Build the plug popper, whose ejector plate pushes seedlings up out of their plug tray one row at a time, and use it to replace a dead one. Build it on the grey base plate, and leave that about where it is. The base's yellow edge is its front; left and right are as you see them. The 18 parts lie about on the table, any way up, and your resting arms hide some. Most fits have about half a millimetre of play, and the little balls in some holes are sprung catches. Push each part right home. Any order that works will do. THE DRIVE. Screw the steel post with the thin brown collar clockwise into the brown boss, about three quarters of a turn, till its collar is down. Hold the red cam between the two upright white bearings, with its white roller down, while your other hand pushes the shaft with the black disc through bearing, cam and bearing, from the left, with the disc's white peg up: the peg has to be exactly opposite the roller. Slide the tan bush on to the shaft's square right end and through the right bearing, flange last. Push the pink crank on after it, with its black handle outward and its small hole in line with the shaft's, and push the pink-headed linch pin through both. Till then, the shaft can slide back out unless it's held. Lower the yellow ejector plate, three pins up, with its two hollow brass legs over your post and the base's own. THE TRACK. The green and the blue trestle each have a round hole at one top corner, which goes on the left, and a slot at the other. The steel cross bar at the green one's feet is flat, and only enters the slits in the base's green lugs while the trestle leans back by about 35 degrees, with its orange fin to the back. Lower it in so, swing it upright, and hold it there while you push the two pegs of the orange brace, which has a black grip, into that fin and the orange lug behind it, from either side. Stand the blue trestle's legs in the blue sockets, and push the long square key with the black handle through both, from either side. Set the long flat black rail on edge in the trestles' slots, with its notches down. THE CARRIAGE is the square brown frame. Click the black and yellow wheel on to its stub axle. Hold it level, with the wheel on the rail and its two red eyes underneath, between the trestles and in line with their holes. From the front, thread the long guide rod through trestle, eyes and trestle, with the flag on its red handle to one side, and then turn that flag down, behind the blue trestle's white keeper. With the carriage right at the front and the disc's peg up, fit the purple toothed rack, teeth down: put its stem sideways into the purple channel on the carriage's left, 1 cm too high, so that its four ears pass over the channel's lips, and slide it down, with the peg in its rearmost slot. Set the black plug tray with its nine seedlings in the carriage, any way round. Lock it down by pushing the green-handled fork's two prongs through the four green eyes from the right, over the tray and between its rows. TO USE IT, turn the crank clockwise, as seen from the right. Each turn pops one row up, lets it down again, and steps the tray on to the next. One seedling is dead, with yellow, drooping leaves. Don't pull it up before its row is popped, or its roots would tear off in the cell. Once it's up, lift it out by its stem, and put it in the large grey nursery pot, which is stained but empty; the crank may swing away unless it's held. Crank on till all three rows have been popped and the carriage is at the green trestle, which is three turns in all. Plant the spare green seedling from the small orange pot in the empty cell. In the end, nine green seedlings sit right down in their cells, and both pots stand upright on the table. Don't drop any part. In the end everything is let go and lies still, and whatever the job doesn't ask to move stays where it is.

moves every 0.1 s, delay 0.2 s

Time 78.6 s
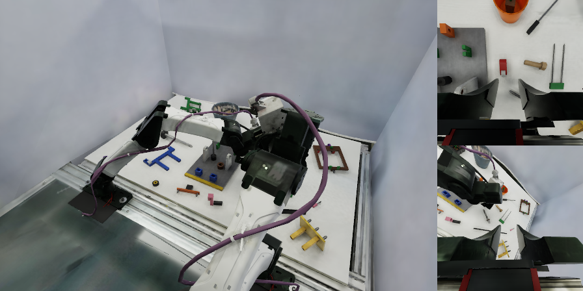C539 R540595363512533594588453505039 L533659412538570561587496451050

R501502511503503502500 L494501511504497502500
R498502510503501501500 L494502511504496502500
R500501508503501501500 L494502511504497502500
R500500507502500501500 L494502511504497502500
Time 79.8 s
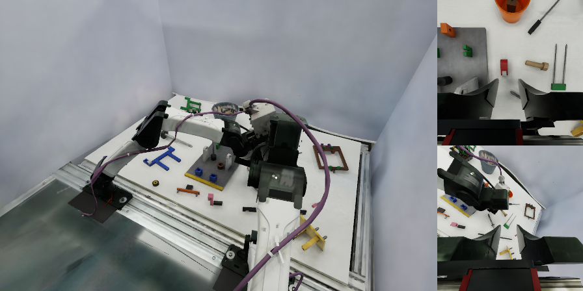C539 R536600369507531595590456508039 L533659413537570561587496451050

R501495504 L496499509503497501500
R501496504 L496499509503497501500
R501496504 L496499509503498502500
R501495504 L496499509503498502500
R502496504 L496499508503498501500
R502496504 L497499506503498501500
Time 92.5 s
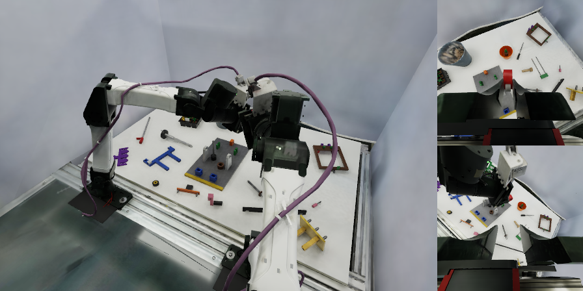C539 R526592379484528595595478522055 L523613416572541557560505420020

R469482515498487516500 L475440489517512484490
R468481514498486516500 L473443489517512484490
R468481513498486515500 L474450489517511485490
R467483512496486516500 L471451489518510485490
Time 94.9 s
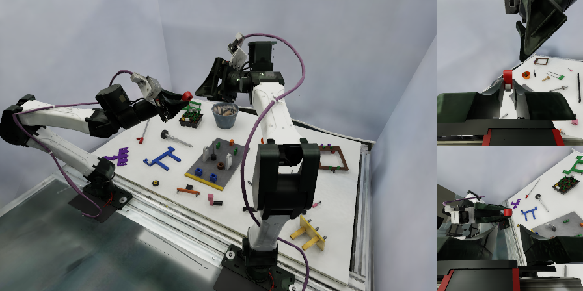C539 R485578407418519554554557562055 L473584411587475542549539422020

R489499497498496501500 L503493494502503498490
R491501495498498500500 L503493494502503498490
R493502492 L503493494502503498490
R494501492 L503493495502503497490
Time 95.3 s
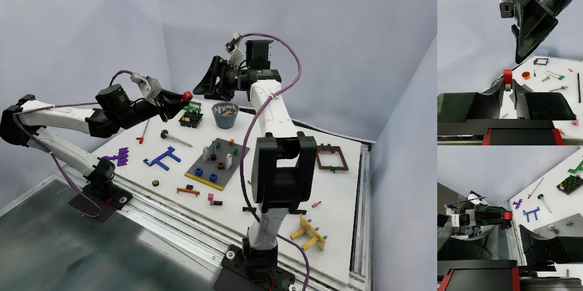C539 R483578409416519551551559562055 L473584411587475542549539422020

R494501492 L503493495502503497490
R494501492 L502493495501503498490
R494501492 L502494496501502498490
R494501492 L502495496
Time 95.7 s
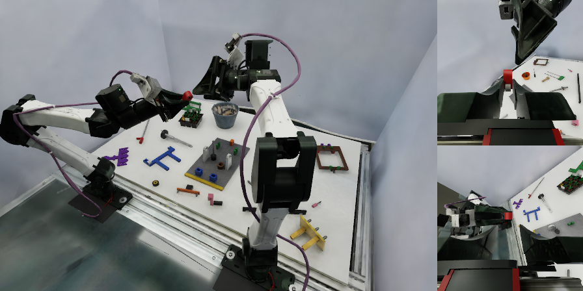C539 R483578409416519551551559562055 L474584410587474542549539422020

R494501492 L502495496
R495501493 L502495496
R498502494 L502495496
R500502496 L501495496
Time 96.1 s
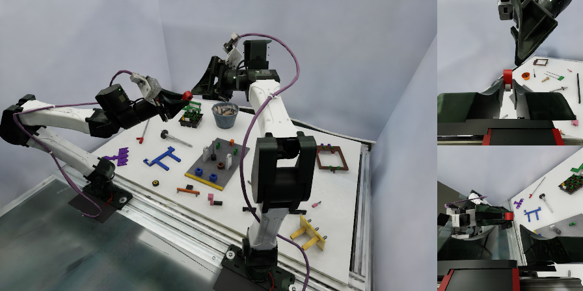C539 R482578408416519550550559563055 L474584410587474541549539422020

R501504498 L501495497
R501505498 L501495498
R501505498 L501495498
R501505498 L501495498
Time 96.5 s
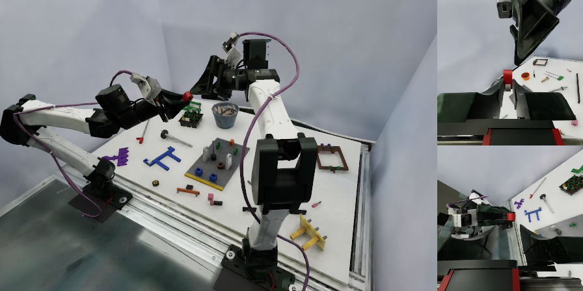C539 R481577407415519550550559563055 L474583410587474541548539422020

R501505498 L501495498
R501505498 L501495498
R501505499 L501495498
R501503499 L501495498
L500495498
L500496498
L500496498
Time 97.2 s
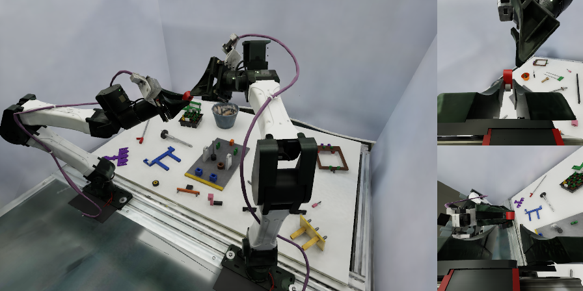C539 R482578407416520550551560562055 L474583410587474541548539422020

L500497499
L500497499
L500497499
L500497499
L500497499
L500497499
L500497499
L500497499
L500497500
L500497500
L499497500
R495502505 L499497500
R490504510499501500500 L499497500
R491504510 L499497500
R487505512 L499497500
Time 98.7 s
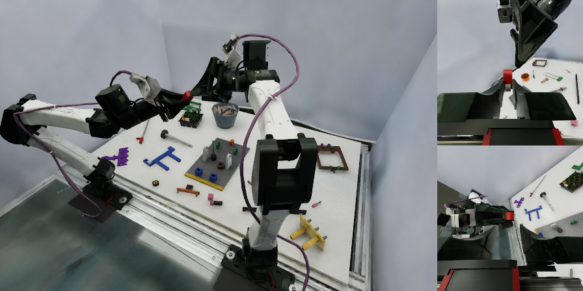C539 R481578407416520550551560561055 L474583409588473540548539421020

R487506514 L499497500
R488507515 L499497500
R488507514 L499498500
R489506514 L499498500
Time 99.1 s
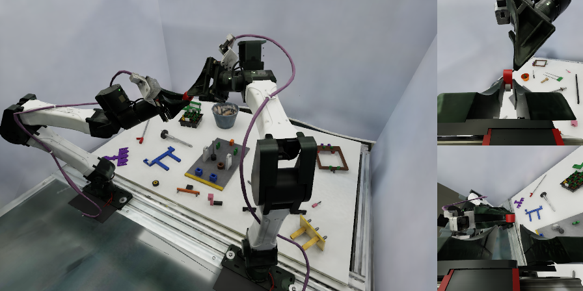C539 R479579408416521551552560561055 L474583409588473540548539421020

R489505513 L499498500
R488506512500499501500 L499498500
R488506512 L499498500
R488506511500498501500 L499498500
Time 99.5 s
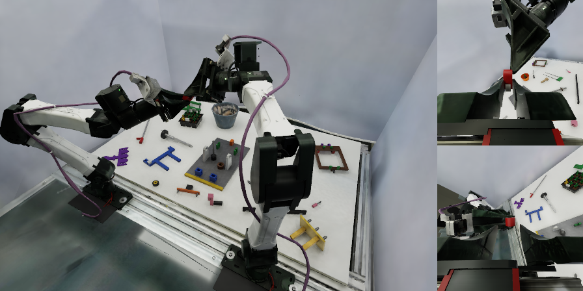C539 R476580409416521551552561561055 L474583409588473540548539421020

R490506510 L499498501
R492505509 L499498501
R494504508 L499498500
R495503508 L500498500
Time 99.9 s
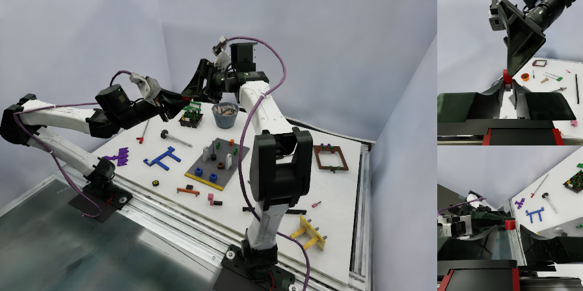C539 R474581410416521550551561561055 L474583409588473540548539421020

R495503507 L500498500
R495503507 L500498501
R495503507 L499498501
R495503507 L500498500
R495503507 L500498500
R495503507 L500498500
R496503507 L499498501
R497502505 L499498501
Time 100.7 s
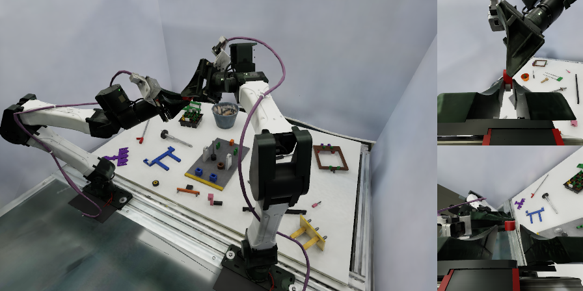C539 R474581411416521549551561561055 L474583409588473540548539421020

R499499502 L499498501
R500497500 L500498501
R500497500 L500498500
R500497500
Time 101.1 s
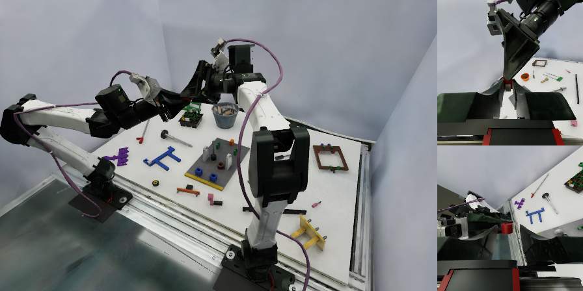C539 R473582412415521549550562561055 L474583409588473540548539421020

R500497500
R500497499
R500497499
R500497500
R500497500
R500497499
R500497500500500500460
R500497500500500500460
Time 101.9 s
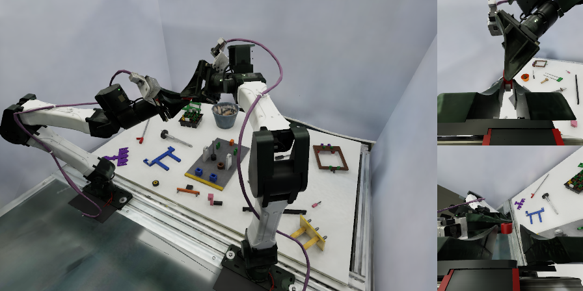C539 R473582412415521549550561561055 L474582409588472540548539421020

R500497500500500500460
R501498500501501500475
R501498501501501499475
R501498501501501499475
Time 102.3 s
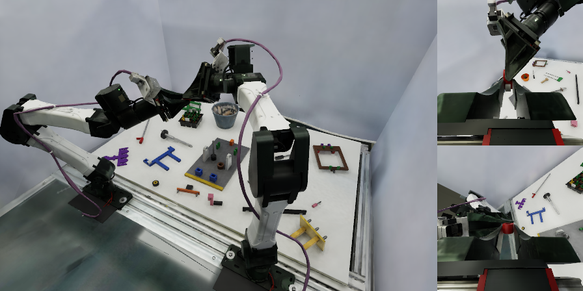C539 R473582412415520548549562561026 L474582409588473540548539421020

R501498500
R501498500
R501498500
R501498500
R501498500
R501498500
R501498500
R501498500
R501498500
R501498500
R501498500
hold
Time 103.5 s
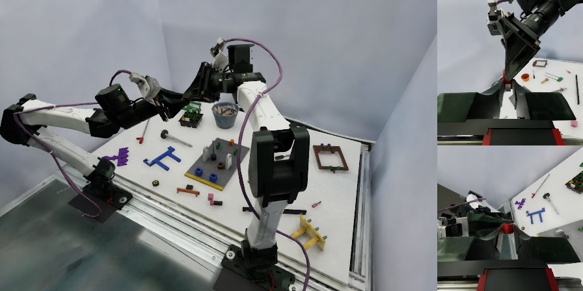C539 R473582412415520548550562561025 L474582409587473540548539421020

L500500500500501500520
L500500500500501500520
L500500500500501500519
R500497498 L500502501
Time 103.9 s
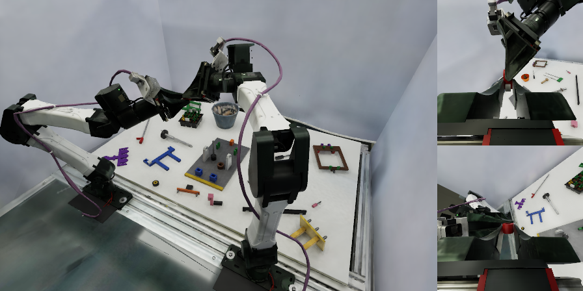C539 R473582412416521549551561560025 L474582409587472540548538421028

R499497498 L500504501
R499497498 L500504500
R499497498 L500505501
R499497498 L500504501
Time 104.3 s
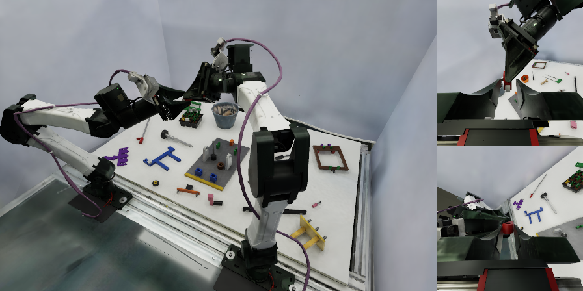C539 R473583413417522551552561559025 L474581409587471539548538421039

R499497498 L500505501
R499497498 L500505501
R499497498 L500505501
R499497498 L500504502
R499497498 L500505501
R500497499 L500505501
R500498500 L500505501
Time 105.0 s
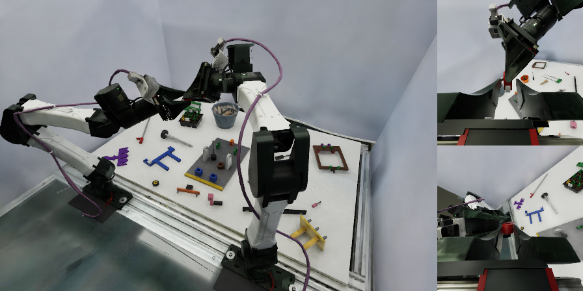C539 R473582412416522550551561560025 L474581409587471539548538421039

R501498500 L500505501
R500498500 L500505501
R501498501 L500505501
R500498501 L500505501
R501498501 L500504501
R500498501 L500505501
R501498501 L500504501
R501498501 L500504501
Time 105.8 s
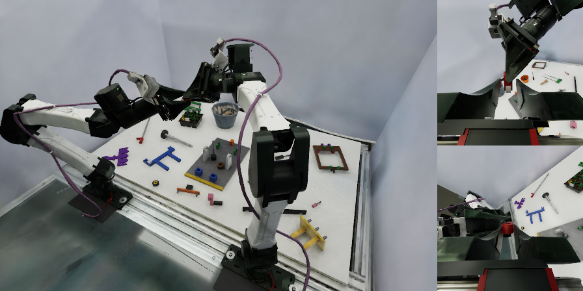C539 R473582412415521549551562560025 L474581409588471539548538421039

R501498501 L500504502
R500498501 L500504503500499502500
R500498501 L500504503
R500498501 L500504503
R500498501 L500504503
R500498501 L500503503
R501498501 L500503503
L500503502
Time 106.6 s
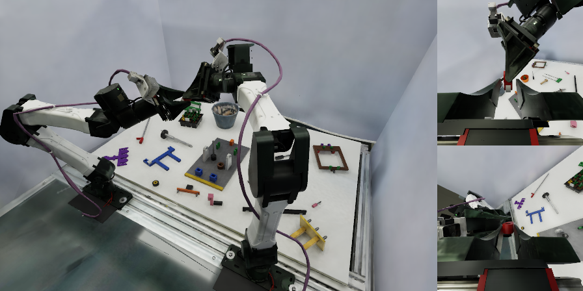C539 R473582412415521549551561561025 L474581409588471539547539421039

L500502502
L500502501
L500502501
L500502502
L500502502
L500502501
L500502501
L500502501
L500502501
L500502501
L500502501
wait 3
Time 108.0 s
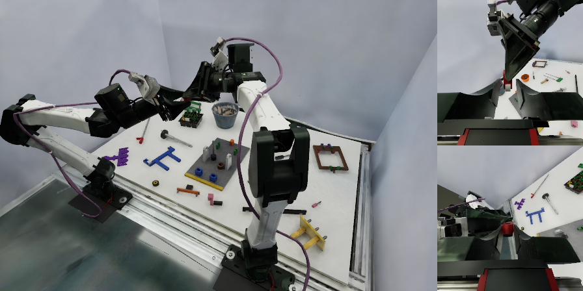C539 R473582412415521549550561561025 L474582409588472539548539421039

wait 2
L491502499500496501500
L483503499500493503500
L474495495500492500500
L469490493501492498500
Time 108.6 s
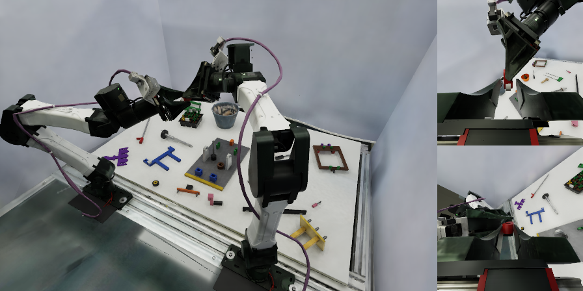C539 R473582412415521549550561561025 L473582409587472540548539422039

L463475495499491492537
L459463497498490488537
L457460501493491486527
L455457504489492484500
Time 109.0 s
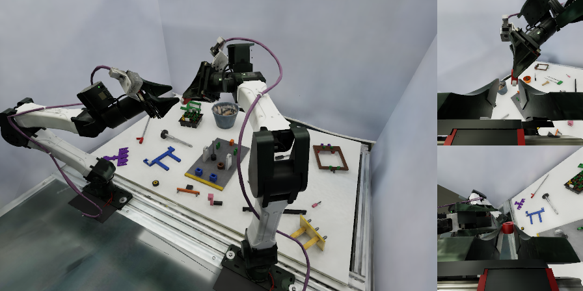C539 R473582412415521549550561561025 L464575406584466543554535423061

L460462510484495485500
L468472511480498488500
L487483517479498493500
L507497518480499499500
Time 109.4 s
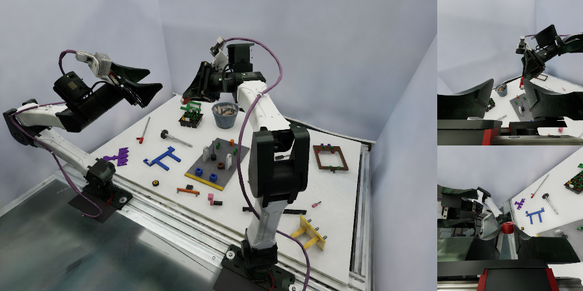C539 R473582412415521549550561561025 L450561406575457550561517423076

L523514525480497505500
L536527528480497510500
L537530518484501511500
L535534518484503511500
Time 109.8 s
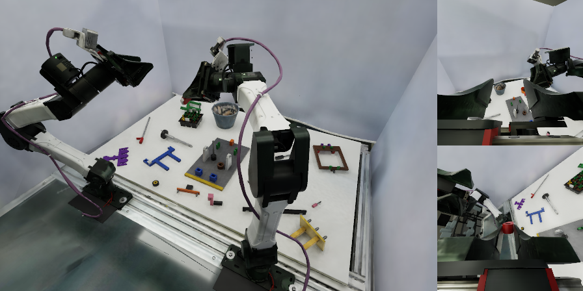C539 R473582412415521549550561561025 L446554415567462563567496426076

L529535519483502509500
L522530522483500507500
L520532525481499506500
L520537525480499506500
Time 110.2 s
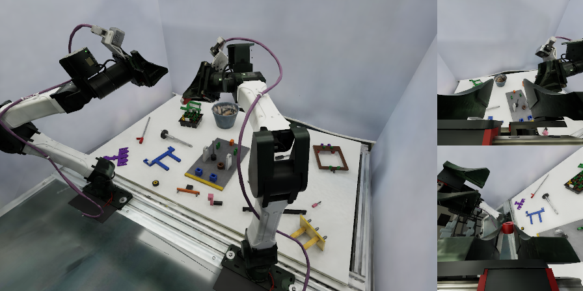C539 R473582412415521549550561561025 L453561424567477571571491430076

L517534522482499506500
L514536523480498505500
L511536523479498504500
L508530520482497503500
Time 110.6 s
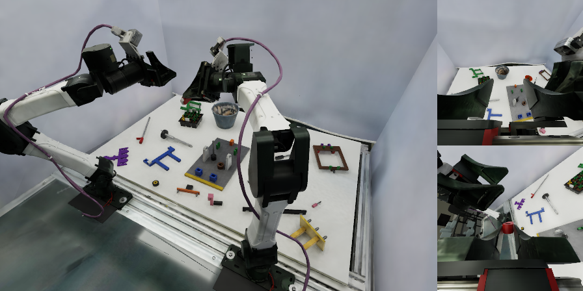C539 R473582412415521549550561561025 L457570433564494577576485436076

L505533521481496503500
L503534521479495502500
L501526518483496501500
L500530520481494500500
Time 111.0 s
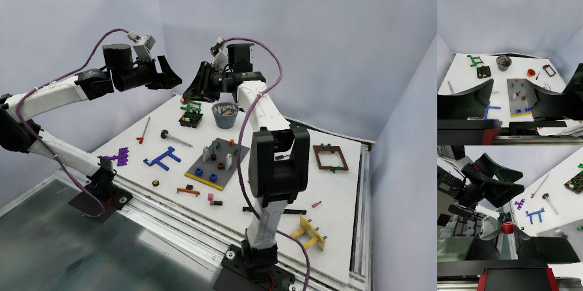C539 R473582412415521549550561561025 L459580441559511580580478444076

L499534519479494500500
L495536523477491500500
L493539525475490500500
L492539521474490499500
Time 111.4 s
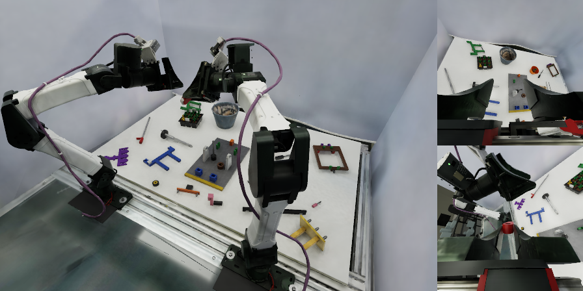C539 R473582412415521549550561561025 L458588449553527581584470455076

L490538519474489498500
L489536516475489497500
L488536515475488497500
L487535513475488497500
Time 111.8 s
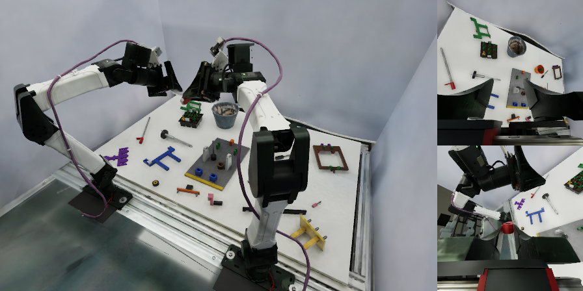C539 R473582412415521549550561561025 L454599457543546577588461474076

L487533512475487497500
L486533511476487496500
L486532509476487496500
L485531508476486496500
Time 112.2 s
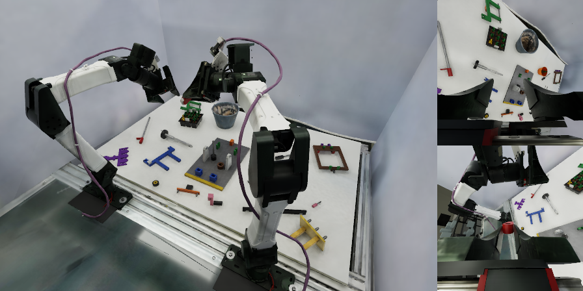C539 R473582412415521549550561561025 L449609463535563570589455496076

L486530507476486496500
L486529506476486496500
L485529504476485496500
L485528503476485496500
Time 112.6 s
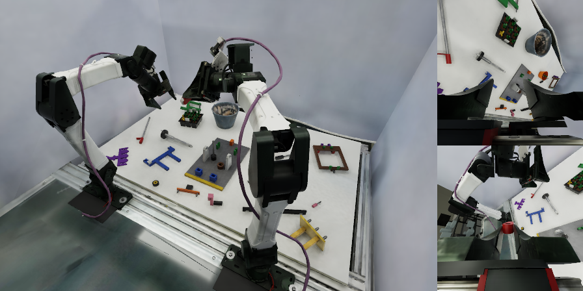C539 R473582412415521549550561561025 L444618467528576559586453519076

L485527502476485495500
L486526502476485495500
L486526501475485495500
L487526500475486495500
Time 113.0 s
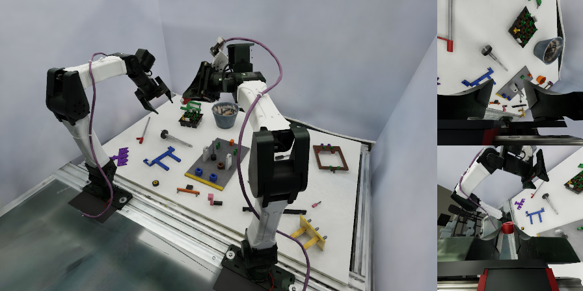C539 R473582412415521549550561561025 L438625470523586545580457542076

L487526498475486495500
L488525497475486495500
L489524497475486494500
L490523497474486494500
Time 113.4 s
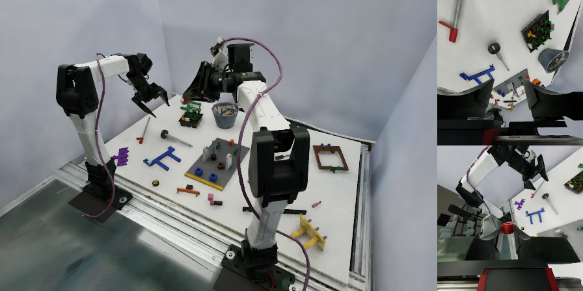C539 R473582412415521549550561561025 L433632473522593529570464562076

L491524497473487494500
L492525496473488493500
L493526496472489493500
L495529499473490493500
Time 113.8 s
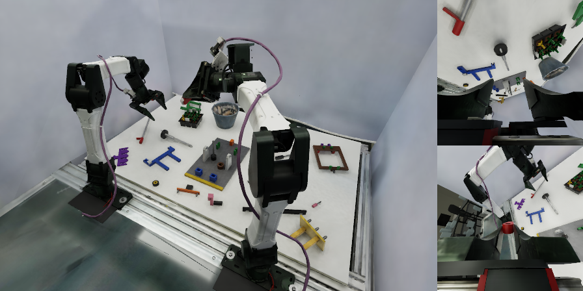C539 R473582412415521549550561561025 L429638476525596513558475577076

L497531503475491493500
L500532503479494494500
L502530501484496495500
L503523499488498497500
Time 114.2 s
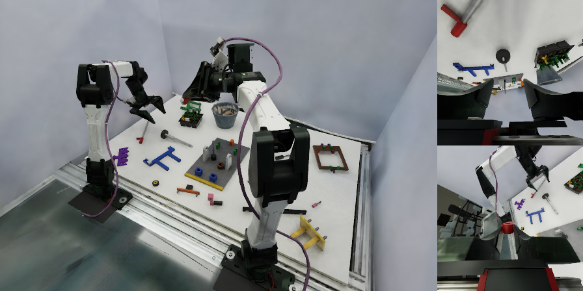C539 R473582412415521549550561561025 L426647480531595496548487587076

L505518494490499498500
L505515491492500499500
L505515488492500499500
L505515487492501500500
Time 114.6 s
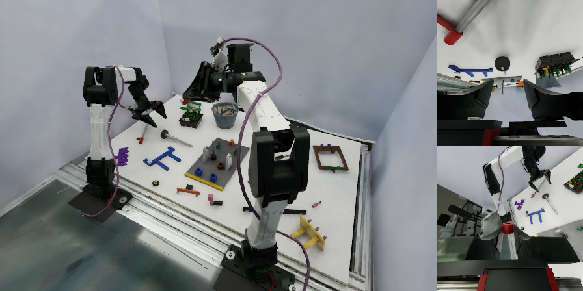C539 R473582412415521549550561561025 L427654482534593489546493589076

L506518485492501500500
L506518484492501500500
L504513484492501500500
L502507485493501500500
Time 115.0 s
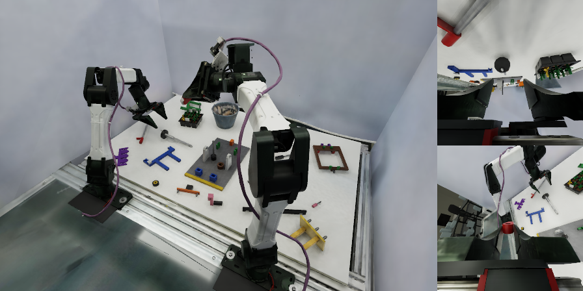C539 R473582412415521549550561561025 L427655482535593489546494589076

L502504486494501500500
L503504486494501500500
L504504486493501500500
L504504486494501500500
L503504486494501500500
L503504486494501500500
L503504487494501500500
L504504487494502500500
L504504487494502500500
L504504487494501500500
L503504487494501500500
L503504487494501500500
L503504487494501500500
L504504487494501500500
L504504487494501500500
L503504487494501501500
L502503488494501501500
L502503488494501501500
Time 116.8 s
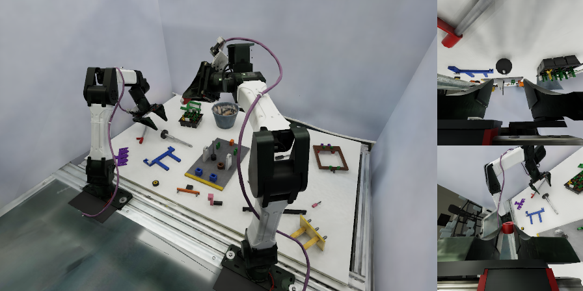C539 R473582412415521549550561561025 L427657480535593487546495589076

L502504488494501501500
L502504488494501501500
L502504489495501501500
L502503489495501501500
L502503489495501501500
L502504489494501501500
L502504488494501501500
L502503489495501501500
L505512490496501500500
L509520492497501500500
L509520492497501500500
L510520492497502500500
L510520492496502500500
L508521490495501500500
L508522489495501500500
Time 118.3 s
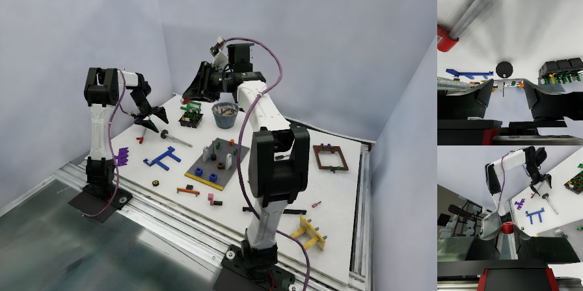C539 R473582412415521549550561561025 L429660480535593487546495588076

L507520490495501500500
L507519491495501500500
L507518490495501500500
L506518488494501500500
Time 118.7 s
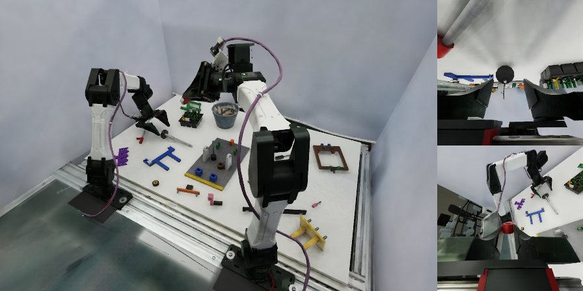C539 R473582412415521549550561561025 L430664479535593486547496588076

L506517486494501501500
L505514488494501501500
L505512489495501501500
L504510490495501500500
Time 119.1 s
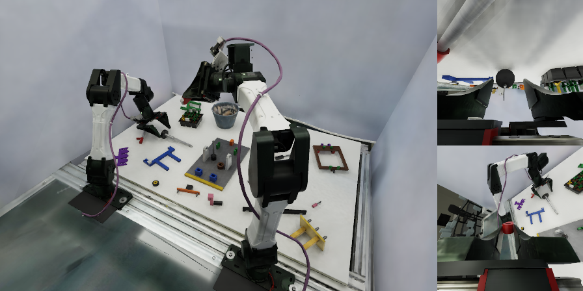C539 R473582412415521549550561561025 L430667478535592485547496588076

L503510490495501500500
L503509490495501501500
L503509490495501501500
L503509490495501501500
